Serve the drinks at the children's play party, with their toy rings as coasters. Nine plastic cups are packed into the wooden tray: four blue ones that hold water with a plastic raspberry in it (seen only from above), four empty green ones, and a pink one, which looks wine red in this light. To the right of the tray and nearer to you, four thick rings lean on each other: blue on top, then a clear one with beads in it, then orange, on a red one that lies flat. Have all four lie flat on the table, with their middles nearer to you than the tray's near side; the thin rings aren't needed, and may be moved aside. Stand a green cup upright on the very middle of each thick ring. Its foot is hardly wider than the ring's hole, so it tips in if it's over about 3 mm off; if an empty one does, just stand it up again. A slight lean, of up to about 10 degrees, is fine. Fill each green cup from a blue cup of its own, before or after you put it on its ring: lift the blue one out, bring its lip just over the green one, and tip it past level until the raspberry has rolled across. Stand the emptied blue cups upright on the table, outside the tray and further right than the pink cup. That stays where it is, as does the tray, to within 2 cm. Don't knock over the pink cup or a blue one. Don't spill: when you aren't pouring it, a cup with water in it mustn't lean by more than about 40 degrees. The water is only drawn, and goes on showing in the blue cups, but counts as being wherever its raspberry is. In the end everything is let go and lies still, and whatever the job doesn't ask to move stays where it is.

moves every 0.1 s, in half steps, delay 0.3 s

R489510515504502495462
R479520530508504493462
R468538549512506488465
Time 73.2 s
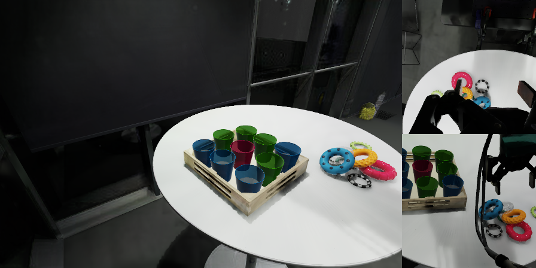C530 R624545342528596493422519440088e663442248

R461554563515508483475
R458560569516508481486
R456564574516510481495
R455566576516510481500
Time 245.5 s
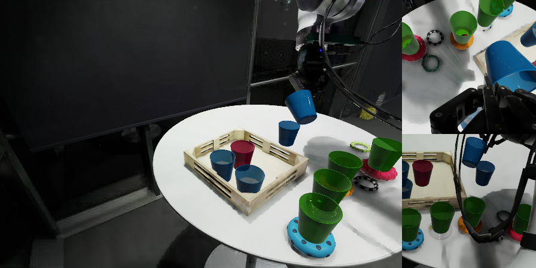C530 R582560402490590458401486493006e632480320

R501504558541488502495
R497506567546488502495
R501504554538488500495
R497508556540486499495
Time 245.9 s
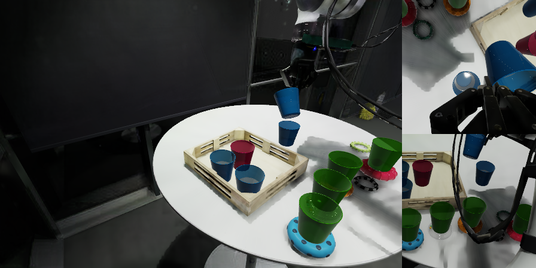C530 R577560414486597478402483489006e631476318

R492508567544486501495
R497506556538488500495
R496512560540488499495
R494518568545488499495
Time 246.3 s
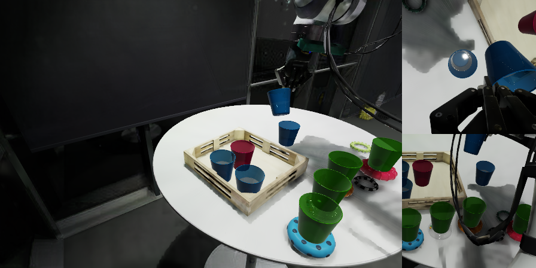C530 R574562424482598496403482485006e631475316

R496518560541486497495
R496534560541486497495
R493546565545486499495
R494546559541488497495
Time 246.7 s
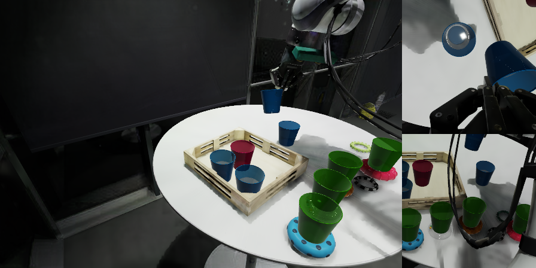C530 R571564433479597513403481482006e630475316

R495562547539488497495
R496574536539488497495
R498570528537486498495
R499574515527486495495
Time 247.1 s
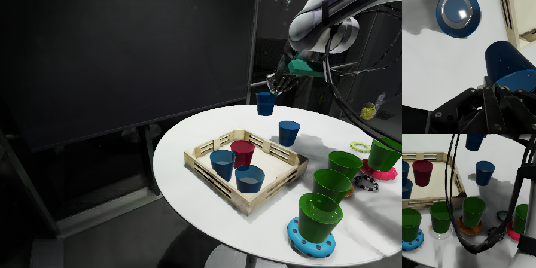C530 R569571442476593529404482479006e628478317

R501570507518488495495
R500556504513488495495
R498544508512488494495
R497536510512488494495
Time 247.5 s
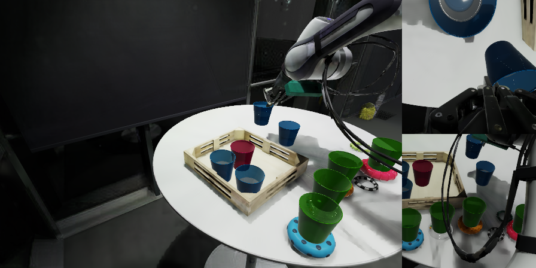C530 R569584444475589538404484476006e626482320

R497520512511488496495
R496516513511488496495
R494512513512488497495
R496508513512488497495
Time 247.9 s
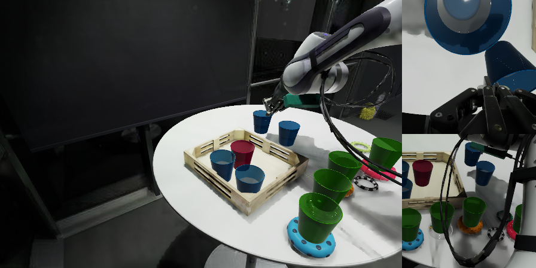C530 R569591444476589539404485476006e625486321

R497508512511488496495
R497508512511488496495
R497506510511488496495
R496506509511486496495
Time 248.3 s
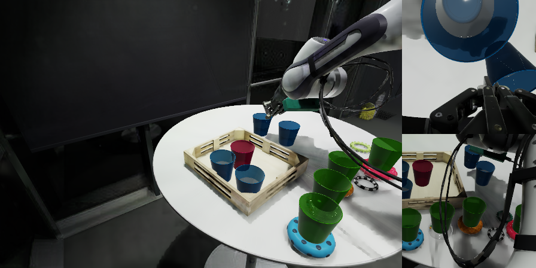C530 R569594444476589539404484477006e625487322

R497502505511486496495
R498502504511488496495
R502502501511488496495
R503500499511488496495
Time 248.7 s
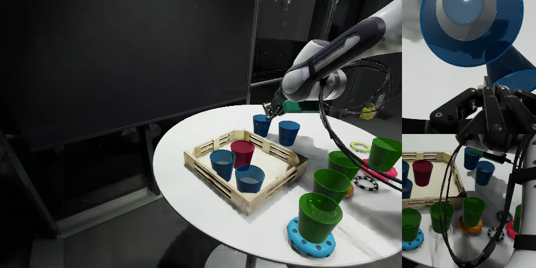C530 R569595444476589539404484476006e625488322

R504500497509488495535
R504500497509488495535
R502500496509488495533
R502500496509488495523
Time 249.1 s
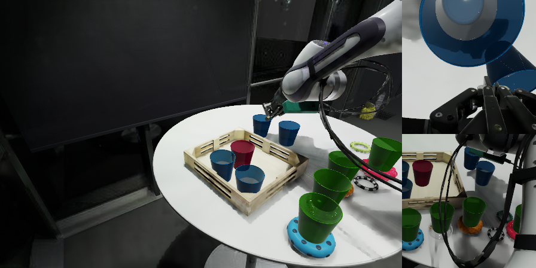C530 R569595444475588540404484476007e625488323

R502500496509488495514
R502502496507490495500
R504500497504492495500
R504498497
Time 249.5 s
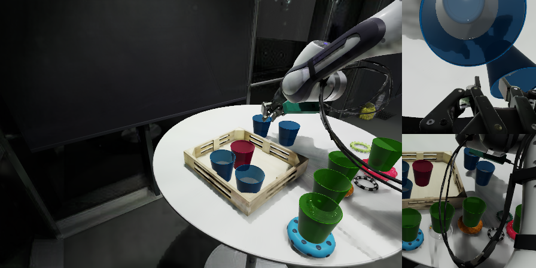C530 R569595444475588541405485474040e625488323

R501496498
R501496498
R501496498
R501496498
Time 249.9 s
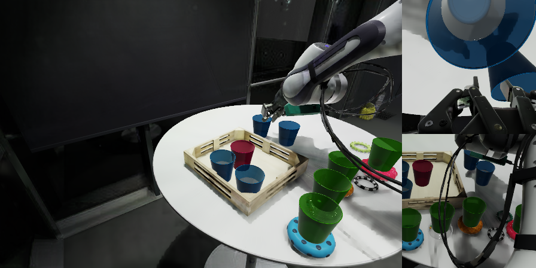C530 R569596444475587542405487470040e625488323

R501496498
R501496498
hold
hold
hold
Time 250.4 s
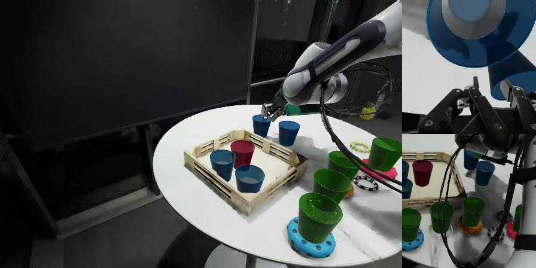C530 R569595444475587542405487470040e625488322

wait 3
R505482489
R509464480
R519428465
R525398452
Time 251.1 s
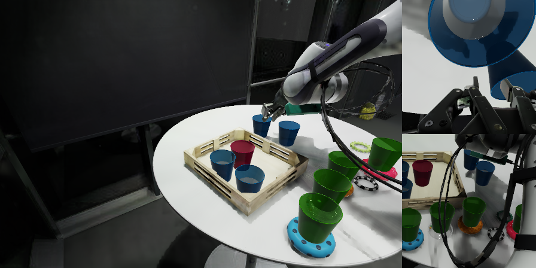C530 R569595444475587542405488470040e625486322

R522382431499496502487
R518378411497492501487
R506406394497488501490
R497434386496488498500
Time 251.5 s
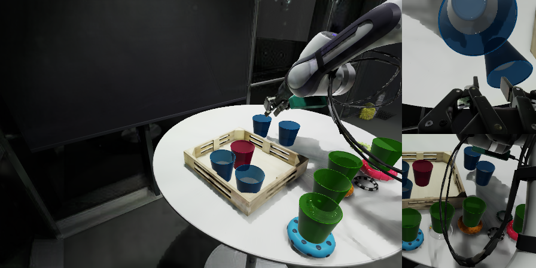C530 R571583440474586543406487470038e628478317

R492458387496488498500
R487478392498488499500
R483486397500488500500
R481488405504490502500
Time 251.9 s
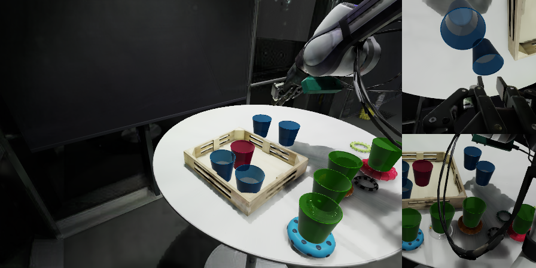C530 R570570426472587541407486465027e632465307

R478492407504490502500
R475494408504490502500
R474494410505490503500
R473496414505490503500
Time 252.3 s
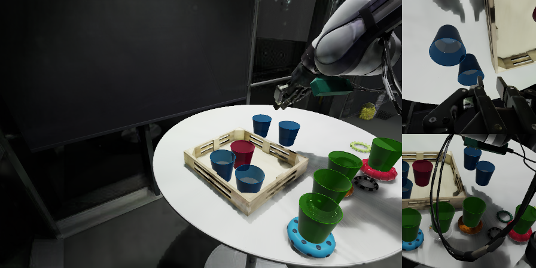C530 R566569411470587538410486460027e634458299

R473500414505492503500
R471500417505492503500
R468504418505492504500
R465504419503494504500
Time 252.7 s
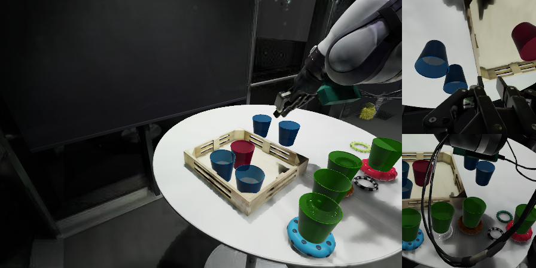C530 R561570396467587537412486454027e635454293

R465506421502494505500
R464508423502496505500
R464510423504496506500
R463510425504496506500
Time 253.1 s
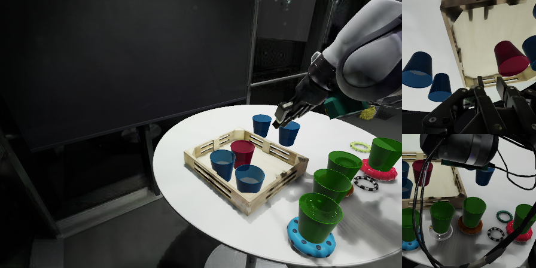C530 R556572382465587535415487448027e634452288

R461514424504496506500
R460514430502496505500
R464512441502498505500
R470508457
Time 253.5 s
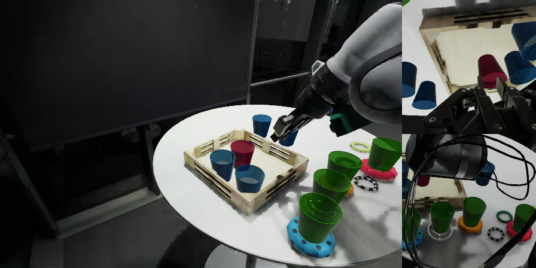C530 R551576369463586534418487444027e633451285

R474506470502502505500
R479504483502502505500
R482504491502504505500
R483504499502504505500
